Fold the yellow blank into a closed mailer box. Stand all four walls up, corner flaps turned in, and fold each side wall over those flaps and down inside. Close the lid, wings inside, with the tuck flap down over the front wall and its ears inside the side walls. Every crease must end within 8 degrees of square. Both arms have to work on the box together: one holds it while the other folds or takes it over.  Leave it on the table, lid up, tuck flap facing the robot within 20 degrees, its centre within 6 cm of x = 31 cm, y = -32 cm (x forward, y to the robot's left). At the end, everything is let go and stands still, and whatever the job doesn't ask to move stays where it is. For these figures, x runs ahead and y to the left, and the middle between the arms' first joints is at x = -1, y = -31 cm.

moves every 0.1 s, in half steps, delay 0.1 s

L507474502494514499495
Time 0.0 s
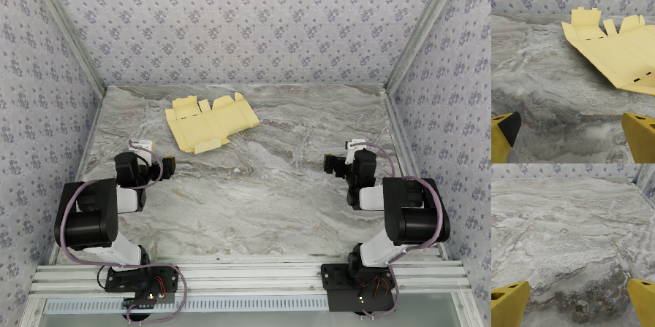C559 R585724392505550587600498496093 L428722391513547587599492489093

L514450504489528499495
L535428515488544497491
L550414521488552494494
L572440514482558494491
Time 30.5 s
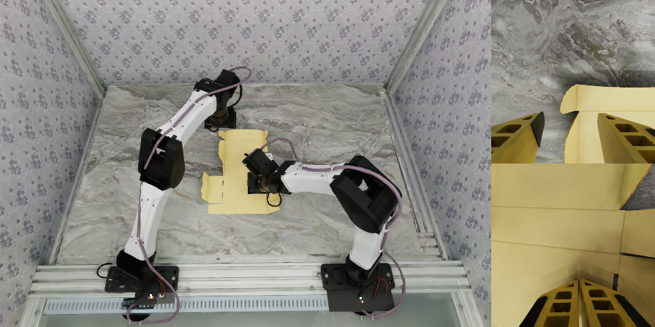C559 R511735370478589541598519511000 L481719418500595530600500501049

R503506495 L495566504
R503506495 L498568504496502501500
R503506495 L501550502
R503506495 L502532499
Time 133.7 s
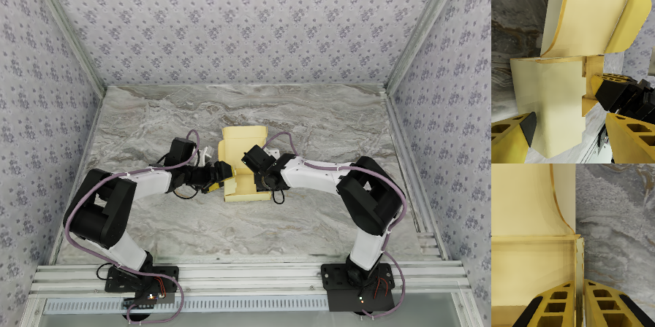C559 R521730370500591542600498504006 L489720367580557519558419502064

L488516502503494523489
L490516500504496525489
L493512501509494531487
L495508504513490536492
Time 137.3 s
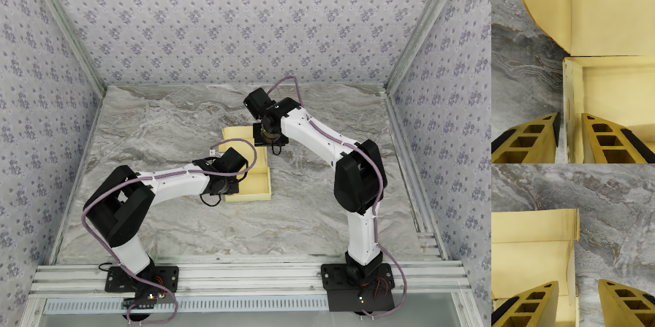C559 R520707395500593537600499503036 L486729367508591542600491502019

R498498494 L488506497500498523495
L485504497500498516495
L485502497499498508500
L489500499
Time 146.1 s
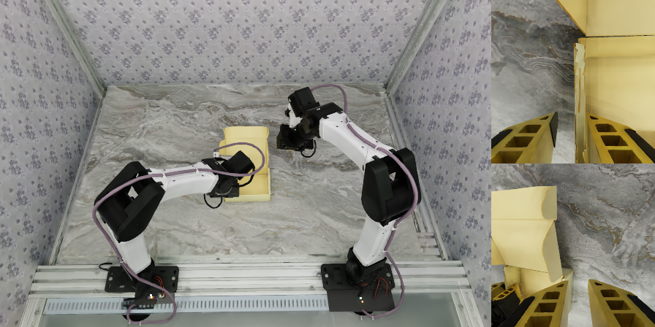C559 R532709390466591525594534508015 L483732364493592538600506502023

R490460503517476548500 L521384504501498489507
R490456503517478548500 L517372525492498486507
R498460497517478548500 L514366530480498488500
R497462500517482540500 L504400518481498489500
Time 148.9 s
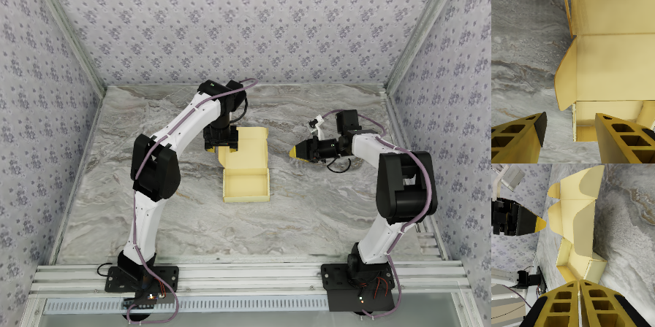C559 R536707382410543513544585529000 L484709387499600501600501501044

R499496498502498506500
R499496498
hold
hold
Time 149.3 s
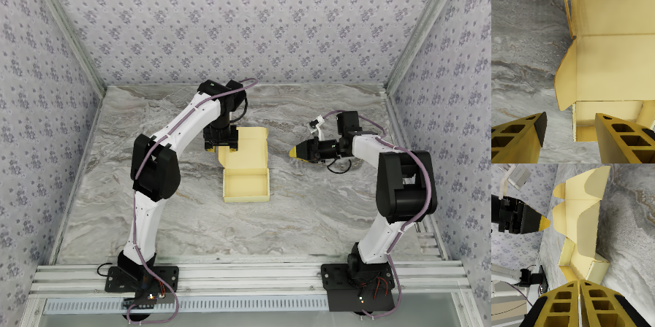C559 R536707382409540512542585531000 L484709387499600501600501501044

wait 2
L499514506
L497526510
L496540514500500500500
L495552517
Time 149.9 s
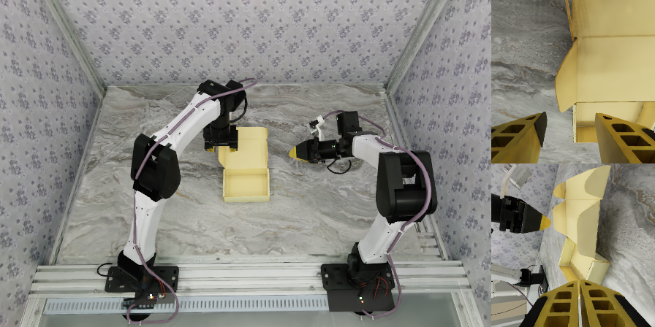C559 R536707382409540512542586531000 L483710388499600501600501501044

L495558517497500500500
L498558517
L502542512
L504528505
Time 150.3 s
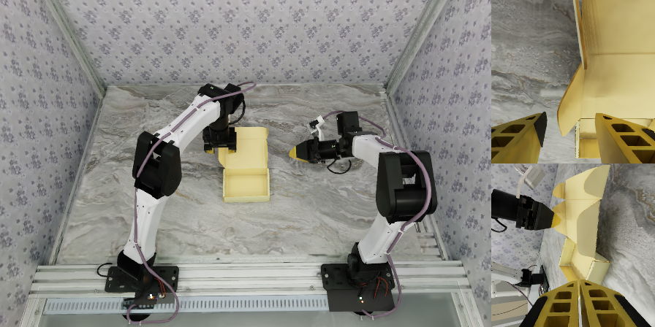C559 R536707382409540512542586530000 L482717390498600499600502502044

L506516501
L504514499
L506512498499502498487
L510506497498502501487
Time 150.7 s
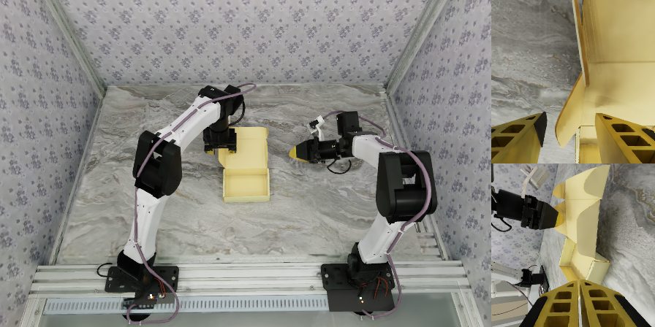C559 R536707382409540512542586530000 L482718391499600500600501502041

L513500497500500500479
L516498498501500502486
L516490500501498502482
L519488498501498502489
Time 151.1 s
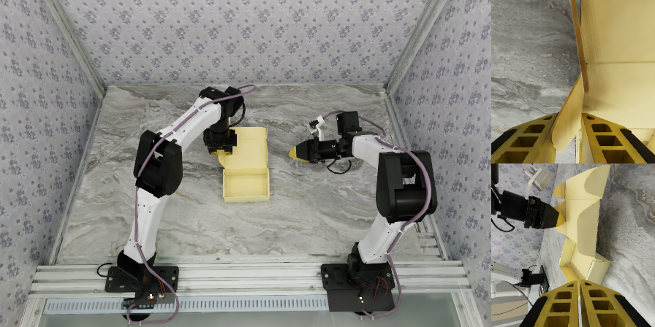C559 R536707382409540512542586530000 L482720391498600499600502502012

L518488496501500502488
L511490488500500503495
L507492489
L505492491
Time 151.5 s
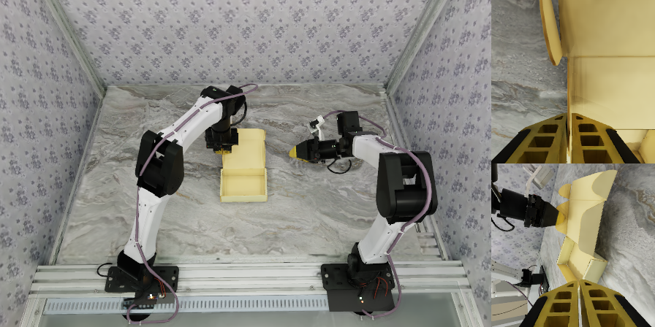C559 R536707382409540512542586530000 L484719392499600500600501501001

L505492491
L507486487515498506499
L506482482531496506499
L504478482545496505499
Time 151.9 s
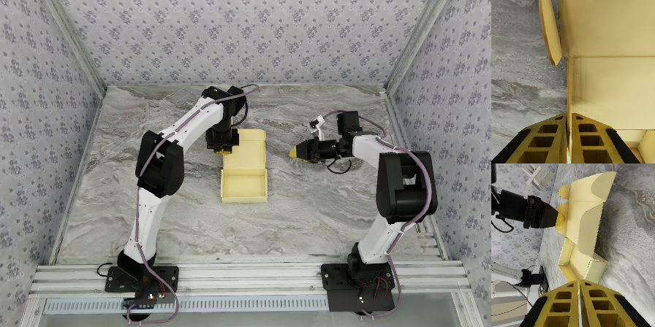C559 R536707382409540512542586530000 L484719390498600501600502501001

L504476492557496504499
L504474505562496501499
L502474509564494500499
L502476509564496500499
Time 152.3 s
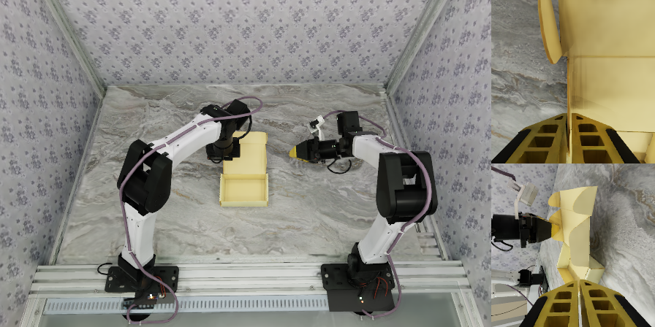C559 R536707382409540513542586530000 L485717384496597526600504501001

L502478506566496499499
L502482506566496499499
L501484504566494499499
L501486504563494499499
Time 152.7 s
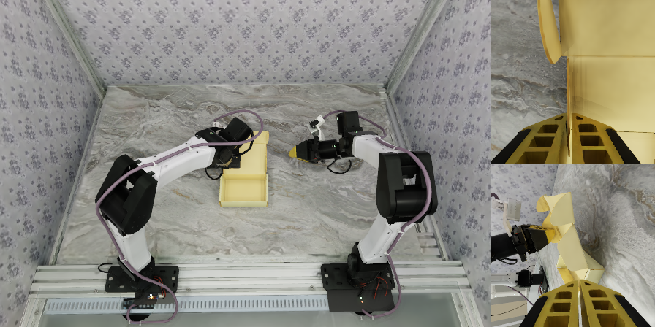C559 R536707382409540513542586530000 L485715382496587549600504501001

L498490501563494499499
L500492497562494497499
L500496490560496498499
L500496487557498498499
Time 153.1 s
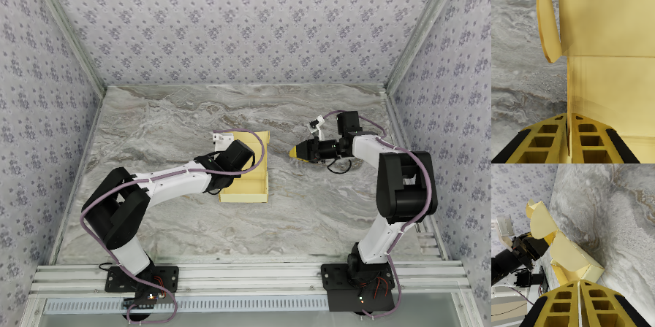C559 R536707382409540513542586530000 L485713381495568573600503504001

L499496483556500496499
L499498480554500498499
L500498477553502499499
L500500477553502499499
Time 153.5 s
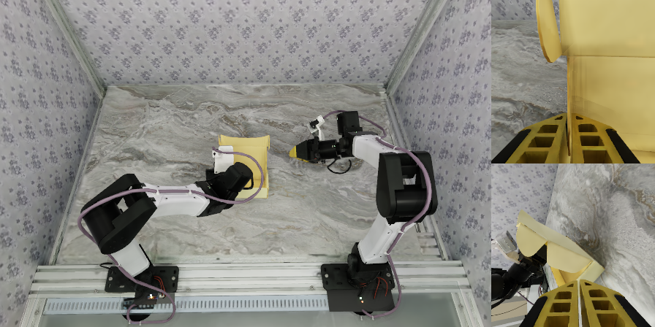C559 R536707382409540513542586530000 L485713379494544589600501506001

L500504477554500501499
L500504477554502501499
L499502476554502501499
R472500500 L498500481537504501499
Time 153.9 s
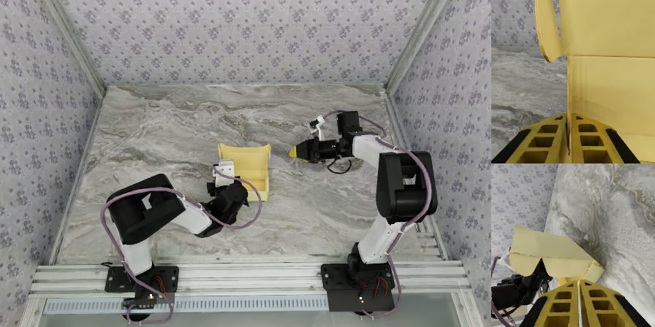C559 R536707382409540513542586530000 L485714376493518598600499507001

R443500496 L494498489521504504499
R420498499 L492498493508506504499
R407492505506498501500 L493502495502504506499
R409488514508502501500 L492502496501504504523
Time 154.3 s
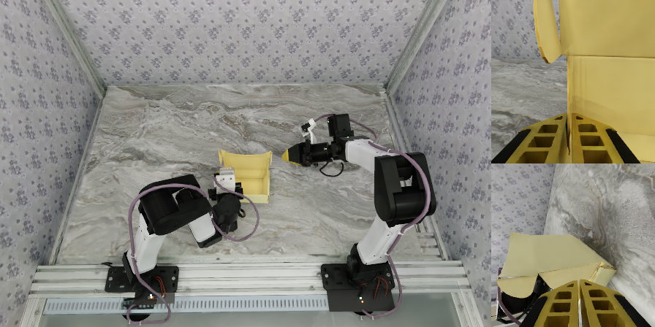C559 R526708379409541509542586528000 L486715374494506600600498506001

R412488518508504501500 L492502496501502504523
R441490519508506501500 L494498489501502502516
R468492520508506501500 L500490484
R489496522507506502500 L502484458504500492500
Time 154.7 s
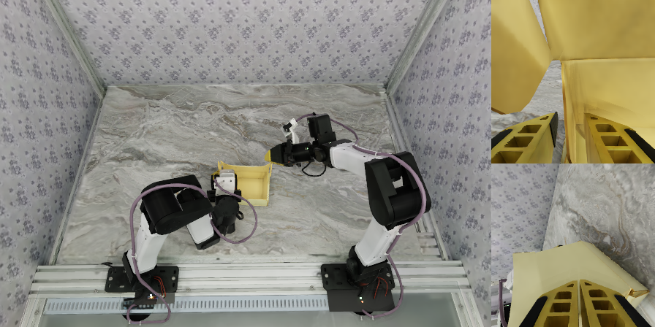C559 R516707379409541509542586529000 L485717373495507600600504505023

R494500518506504501500 L504480431505500491500
R496500514506502501500 L502476429505496491500
R496502514506502501500 L497462431490490485495
R496502511 L491450438477484480495
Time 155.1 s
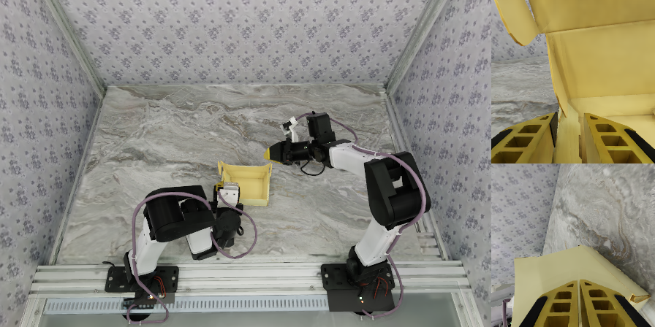C559 R516706380409541511542586529000 L488719363501509600600509498022

R496504508 L495454430462484484493
R497506502 L502482425451486496495
R497508500 L508506414441488506493
R497510500 L513502403434490507495
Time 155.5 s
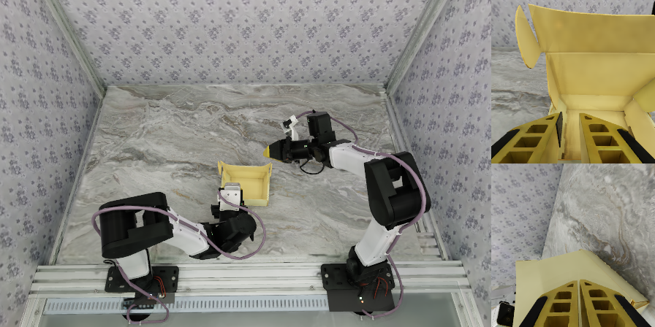C559 R515705381409540513542585531000 L492715356502523597600501498012

R499510498 L520494403432490501495
R498508497 L518490407433490499500
L508492417439488500500
L487492439454486503500
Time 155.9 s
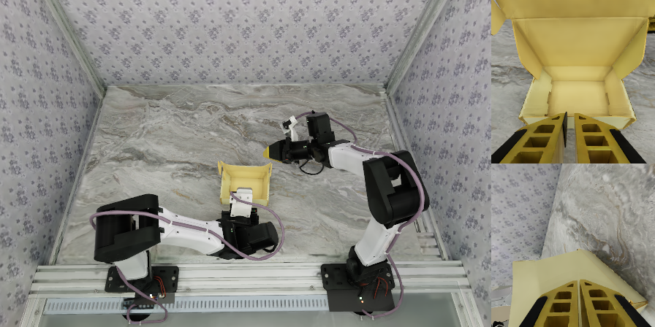C559 R515707381409540513542585531000 L502715346505548588600498496006

L476502457468486508494
L476508473477488510494
L494500479484492505500
L506492482487494500500
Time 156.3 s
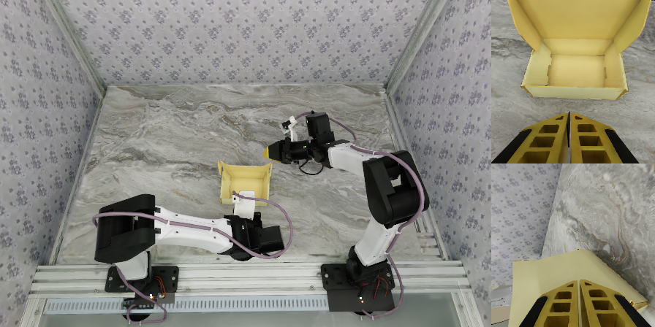C559 R515707381409540512542585531000 L500717341500561579600501500000

L509488485489496499500
L510488487492496499500
L511488488492496499500
L508486491494496499500
